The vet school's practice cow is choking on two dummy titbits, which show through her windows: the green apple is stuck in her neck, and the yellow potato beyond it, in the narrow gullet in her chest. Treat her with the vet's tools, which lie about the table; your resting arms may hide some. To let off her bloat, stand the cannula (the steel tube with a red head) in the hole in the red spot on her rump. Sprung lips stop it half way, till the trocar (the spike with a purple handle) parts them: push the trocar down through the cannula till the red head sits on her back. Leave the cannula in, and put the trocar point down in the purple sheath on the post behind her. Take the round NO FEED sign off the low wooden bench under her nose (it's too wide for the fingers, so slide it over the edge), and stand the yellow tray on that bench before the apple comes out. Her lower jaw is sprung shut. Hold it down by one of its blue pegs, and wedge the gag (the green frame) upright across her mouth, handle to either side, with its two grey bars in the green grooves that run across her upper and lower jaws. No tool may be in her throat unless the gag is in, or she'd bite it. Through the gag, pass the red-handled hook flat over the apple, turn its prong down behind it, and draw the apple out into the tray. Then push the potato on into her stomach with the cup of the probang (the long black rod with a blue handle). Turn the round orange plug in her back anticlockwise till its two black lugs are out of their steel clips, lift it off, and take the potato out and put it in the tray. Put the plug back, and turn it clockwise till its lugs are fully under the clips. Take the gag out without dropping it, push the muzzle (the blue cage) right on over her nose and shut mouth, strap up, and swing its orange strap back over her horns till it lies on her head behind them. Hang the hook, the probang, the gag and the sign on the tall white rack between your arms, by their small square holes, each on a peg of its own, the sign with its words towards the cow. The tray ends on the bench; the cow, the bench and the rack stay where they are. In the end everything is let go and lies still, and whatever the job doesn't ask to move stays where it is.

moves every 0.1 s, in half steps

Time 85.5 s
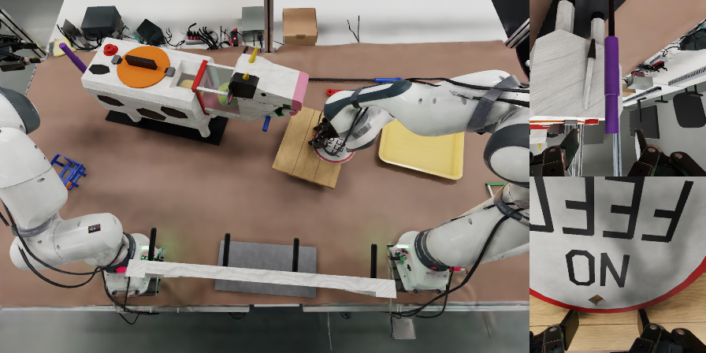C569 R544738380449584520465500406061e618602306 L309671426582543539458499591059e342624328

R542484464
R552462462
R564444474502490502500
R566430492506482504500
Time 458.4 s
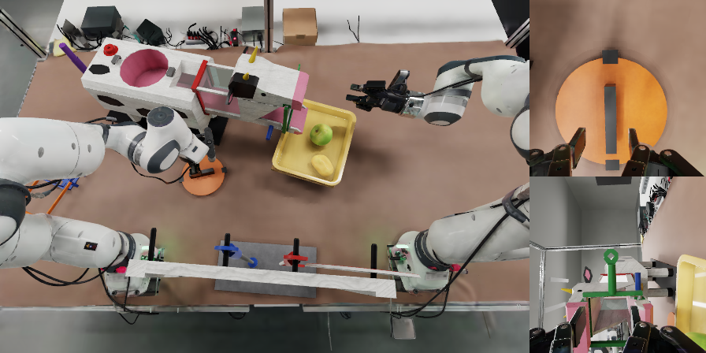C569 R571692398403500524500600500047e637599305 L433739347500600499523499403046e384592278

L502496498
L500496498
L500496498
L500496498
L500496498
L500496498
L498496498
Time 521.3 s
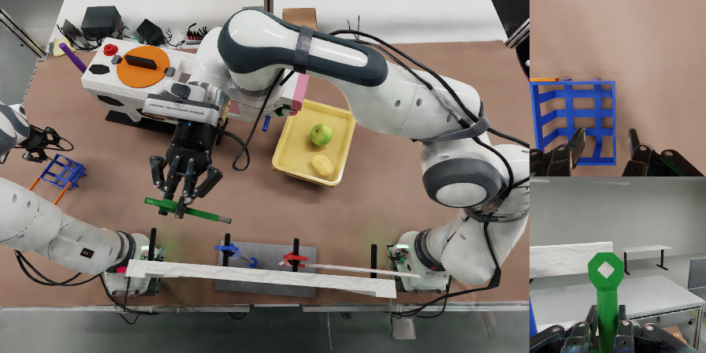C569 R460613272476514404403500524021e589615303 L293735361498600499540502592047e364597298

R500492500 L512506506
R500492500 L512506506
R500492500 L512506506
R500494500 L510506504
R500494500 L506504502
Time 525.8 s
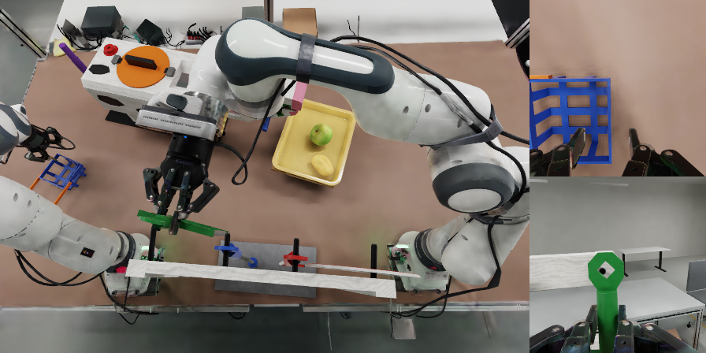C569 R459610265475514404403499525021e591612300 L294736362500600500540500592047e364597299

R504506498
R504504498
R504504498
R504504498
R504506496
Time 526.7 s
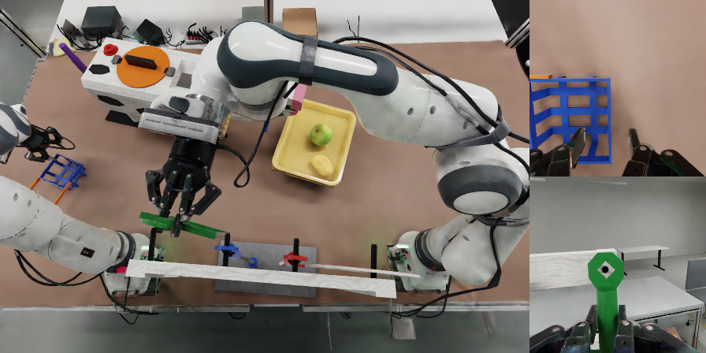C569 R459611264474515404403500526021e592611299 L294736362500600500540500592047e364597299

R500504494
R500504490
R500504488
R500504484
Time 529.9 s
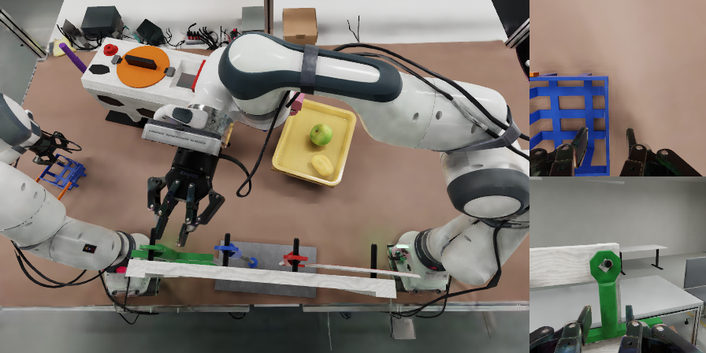C569 R460614263473515405404500528035e594609297 L296745361502600501539499592041e365600307

R536502590 L490542494498500506500
R548508580490500490500 L490532498
R558516570482502484500 L490528502
R560524560480504478500 L490526502
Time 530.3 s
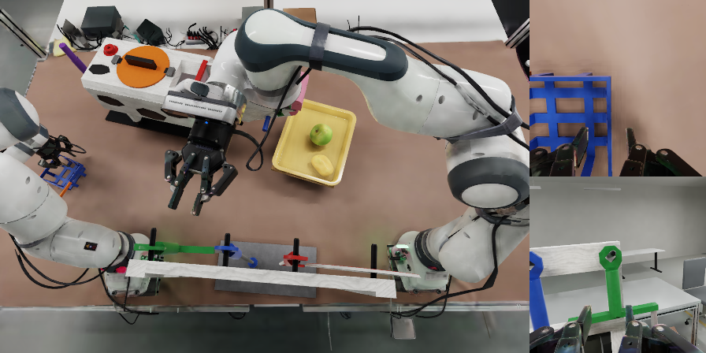C569 R465614275471510405404504529035e598608301 L296750361501600500539500592041e365603311

R572528558476508472500 L490530502
R582526554472510466500 L488534502
R572518538478508472500 L488528502
R578512538474510470500 L488520502
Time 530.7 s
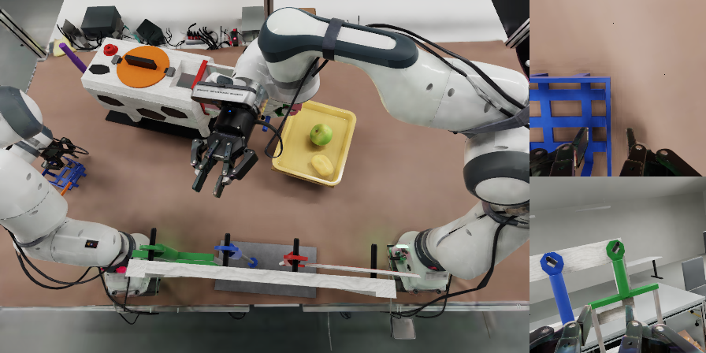C569 R473617283468502405407518532035e604605301 L296753361502600500539499592041e364605314

R580502540468510468500 L488512502
R566500528474508474500 L490506504
R570496534472508474500 L492504502
R574490538468508472500 L494502502
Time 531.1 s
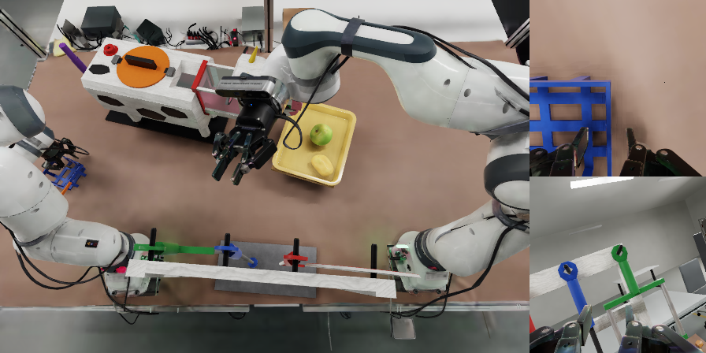C569 R482617290461491408412534534035e611600297 L295754361501600500539500592041e364605315

R562490528474506476500 L494502502
R570490534472506474500 L496502502
R574488538468508474500 L496502502
R562488528472504478500 L496502500
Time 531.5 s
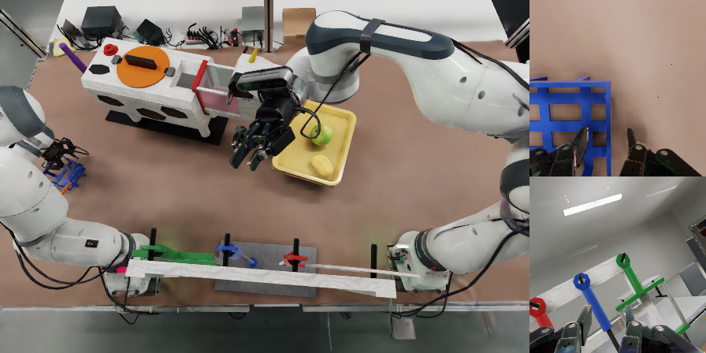C569 R490615297455482413418548532035e616597293 L295754361501600500539500592041e364606315

R570492534470506476505 L496502500
R574490538466506474505 L496502500
R564490528472504478505 L496502500
R568494530470504478519 L496502500
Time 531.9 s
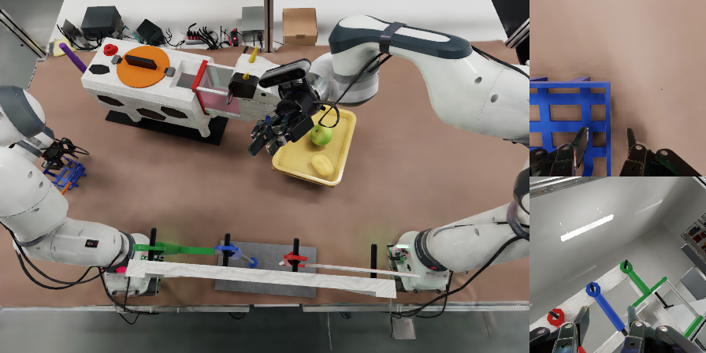C569 R499615303448474418425560528041e621595288 L295754361500600500539500592041e364606315

R572496532466504478519 L496502500
R578500536462506476538
R584506540460508476527
R588510540456508476525
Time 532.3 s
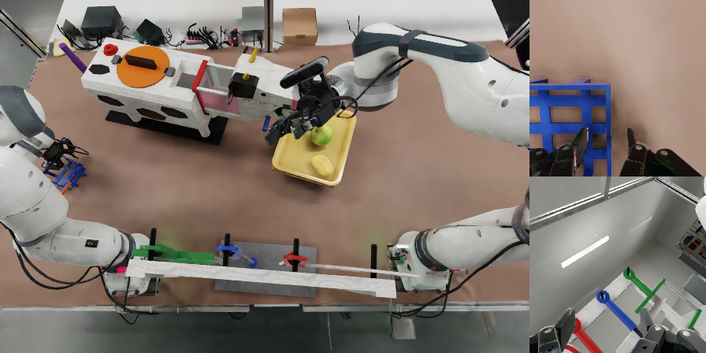C569 R507616310442466426432570521067e624594284 L294755361500600500539500592041e364606315

R590512538454508476517
R566508522464504482506
R566510520464504484500
R566512522460506484500
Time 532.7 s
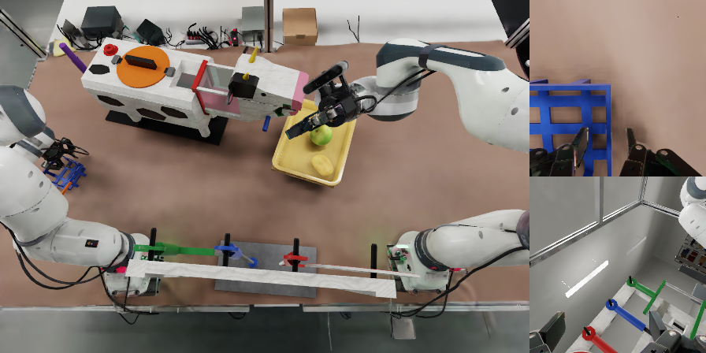C569 R518620318433457439441580510084e628592278 L294755361499600500539500592041e364606315

R572518528452506486500
R578522530448508486500
R574524530446508490500
R566522526450506492500
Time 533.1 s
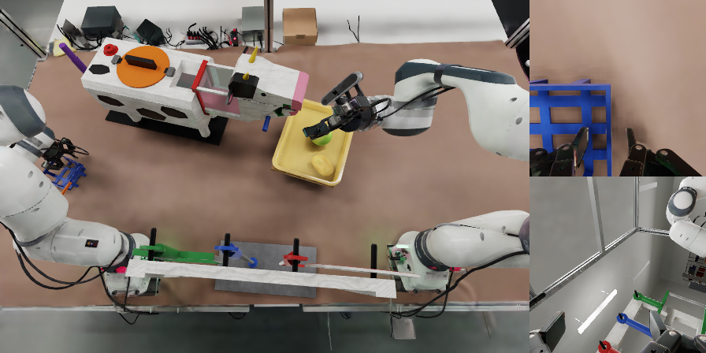C569 R528625325426449457445584494084e630592274 L294755361499600500539500592041e364606315

R550512514462502496500
R538506512466498498500
R530500510470498500500
R526496510472496500500
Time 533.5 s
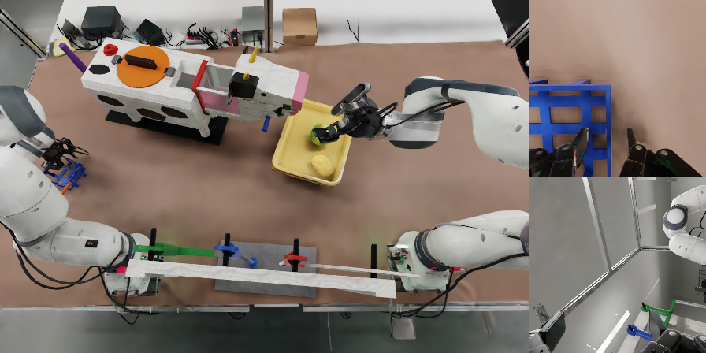C569 R533629329423443471446582483084e631592272 L294755361499600500539500592041e364606315

R522494506476496500500
R518490502480494502500
R516488500482494502500
R514488498484492502500
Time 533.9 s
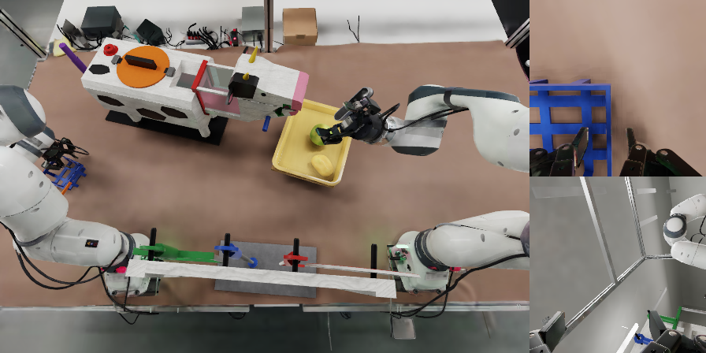C569 R536632332422441478445581477084e632592272 L294755361499600500539500592041e364606315

R514488498484492502500
R514488500484492502500
R512484496486492502500
R508482492490492502500
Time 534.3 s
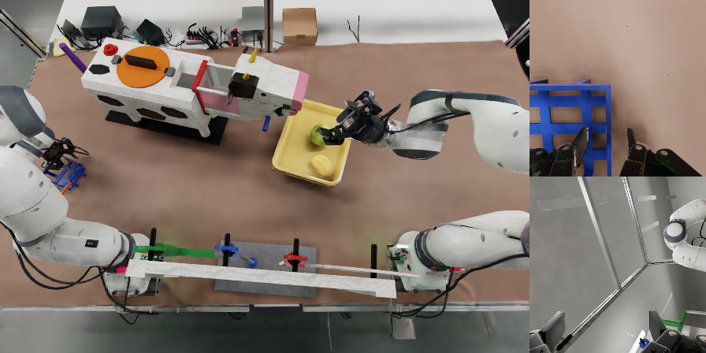C569 R537633334422440483445579473084e632591272 L294755361499600500539500592041e364606315

R504478488494490502500
R502478486496490502500
R500476486496488502500
R500478486496488502500
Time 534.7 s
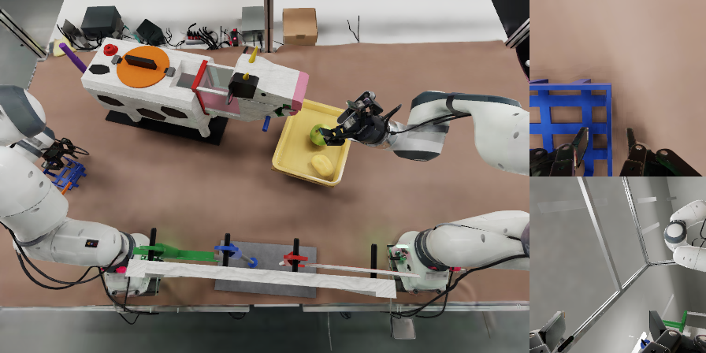C569 R538633334422440484445579472084e632591271 L294755361499600500539500592041e364606315

R500478488498490502500
R500478488498490502500
R500478488498490502500
R500478486498490502500
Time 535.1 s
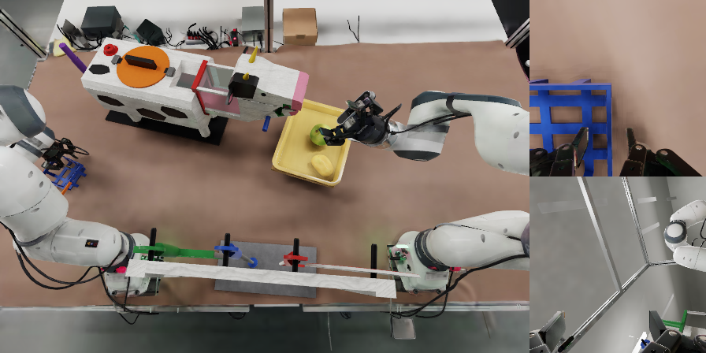C569 R538633334422440484445579472084e632591271 L294755361499600500539500592041e364606315

R500478486498490502500
R500478486498490502500
R500478486498490502500
R500478486498490502500
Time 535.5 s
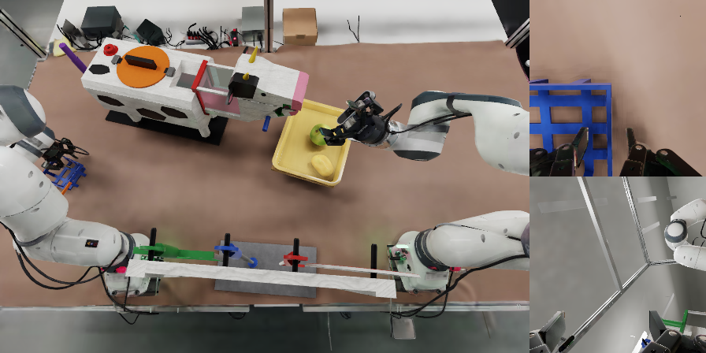C569 R538632334422439484445579472084e632591271 L294755361499600500539500592041e364606315

R500480488498490502500
R498486490498492502500
R496492494
R496498498
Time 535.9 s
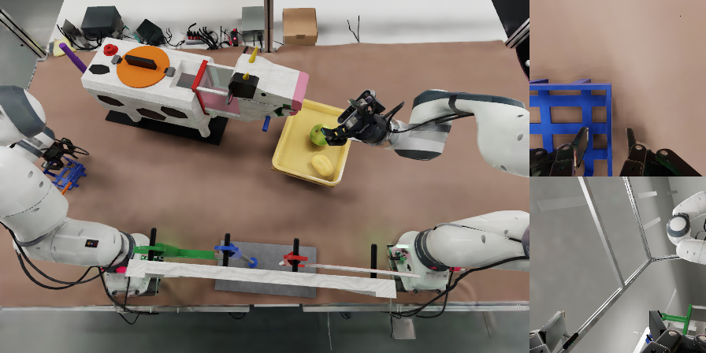C569 R538630332423439482445578470084e632591269 L294755361499600500539500592041e364606315

R496500498
R494500498
R494500498
R494500498
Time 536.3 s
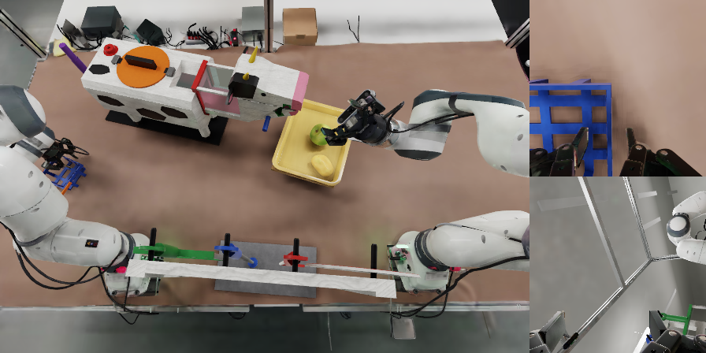C569 R538630332423439482445578470084e632591269 L294755361499600500539500592041e364606315

R494500498
R494500498
R496500500
hold
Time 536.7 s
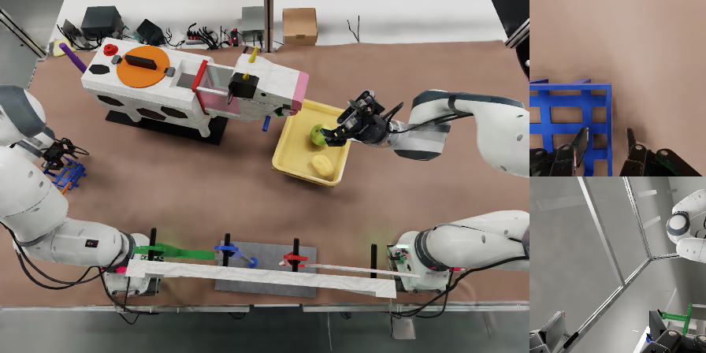C569 R538630332423439482445578469084e632591269 L294755361499600500539500592041e364606315

hold
R498500504
R498500504
R498500504 L500500500500500500460
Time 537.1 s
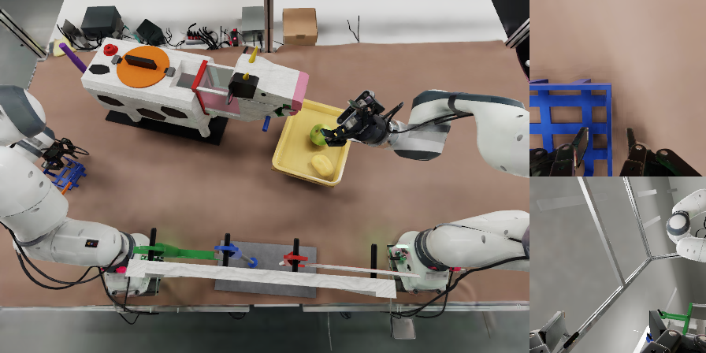C569 R538630332423439482445578469084e632591269 L294755361499600500539500592040e364606315

R498500504 L500500500500500500460
R498500504 L500500500500500500462
R498500504 L500500500500500500477
R498500504 L500500500500500500491
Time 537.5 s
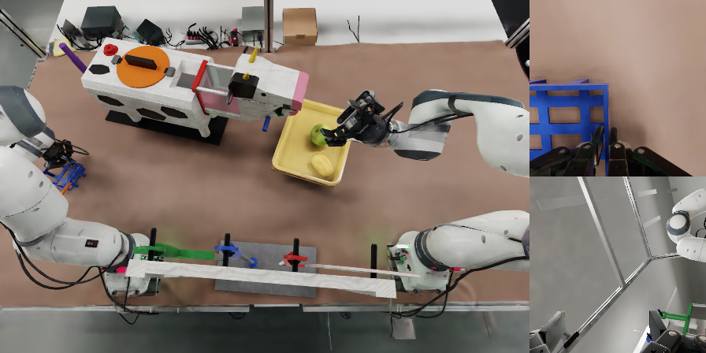C569 R538630332423439481445578469084e632591269 L294755361499600500539500592007e364606315

R498502504 L502500500500500500493
R498502504 L502500500500500500493
R498504504 L502500500500500500493
R498504502
R498504502
R498504502
R498504504
R498504504 L502472500
R500504504 L502442500
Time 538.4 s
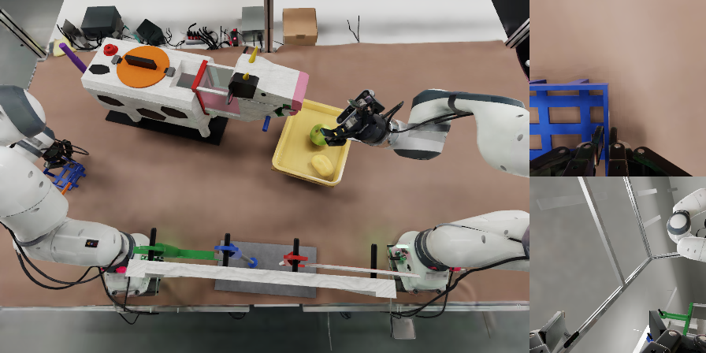C569 R538630332423439481445578469084e632591269 L294754361499600500540500592007e364605314

R498504504 L506408500500502498493
R498504504 L514382498500504496494
R498504504 L538374498502512494500
R498504504 L558376496504520492500
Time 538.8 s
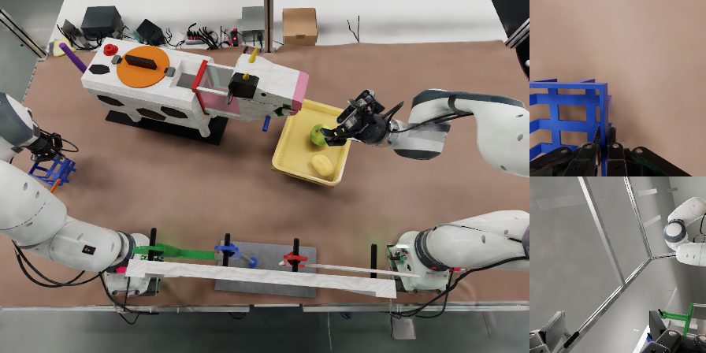C569 R538630332423439481445578469084e632591269 L292742362496600499543503590004e365600306

R498504504 L582390492506528488500
R498504504 L596400492508534484496
R498504502 L604408492510542484496
R500504502 L602408492510546486496
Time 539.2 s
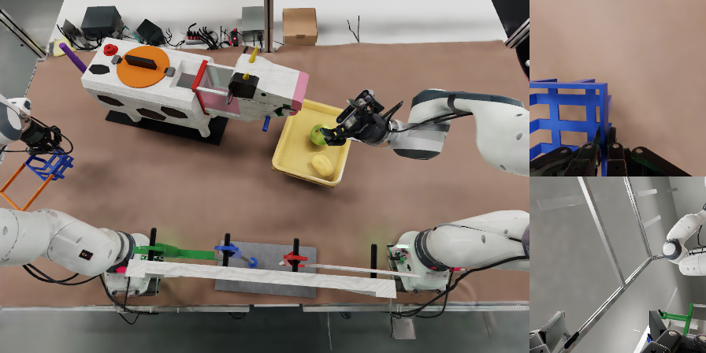C569 R538630332423438481445578469084e632591270 L303726362500600500561500579004e356594278

L600406492510548490496
L594404490508548496496
L588404486508550500496
L582404482508552504496
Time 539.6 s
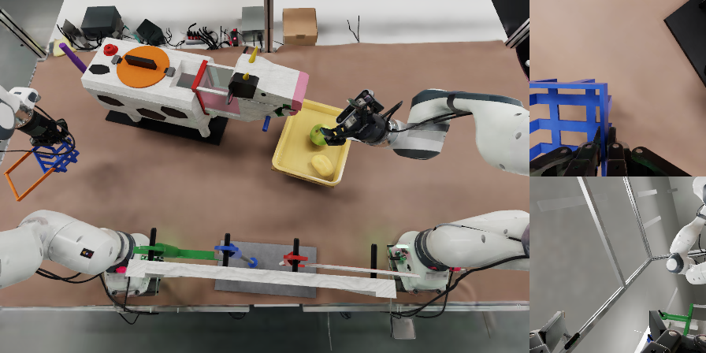C569 R538630333423438482445577468084e632591270 L319714363505600504579494561004e350596257

L580406478508552506496
L576406474508552508496
L576408472508552510496
L574410470508552512496e484544400
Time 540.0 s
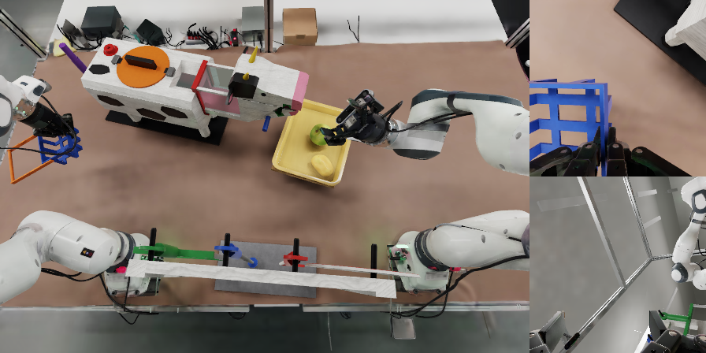C569 R538630333423438482445577468084e632591270 L334701363505600507593492536004e347600243

L572414470508552512496e484546408
L572416470510552512496
L570420468510550512496
L574424468510550510496
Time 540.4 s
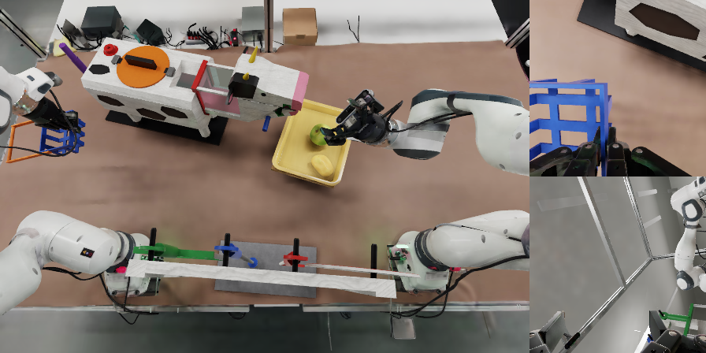C569 R538630333424438482445577468084e632591270 L346689361503599511599496509004e345605233

L580426470510550510496
L586428470512552508496
L588432470512552506496
L590434468512552504496
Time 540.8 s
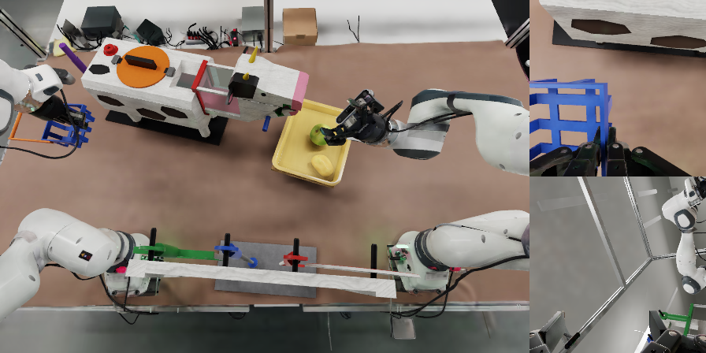C569 R538630333424438482445577468084e632591270 L359679359503599517598500482004e341611227

L588440468512550502496
L586442468510548500496
L564458472508534500496
L562460472508534498496
